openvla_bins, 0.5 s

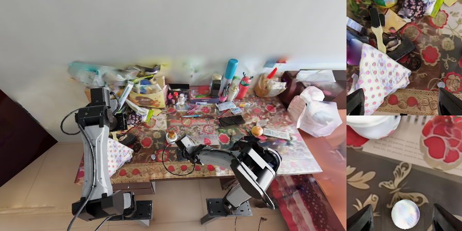R 56 214 925, -19 16 97, 95 -23 22, 58. L -251 42 694, -11 17 98, 98 -13 13, 71. Camera 887, 2 -62 -78

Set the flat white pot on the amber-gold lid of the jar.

127 128 129 128 128 128 149 128 128 128 128 128 128 185
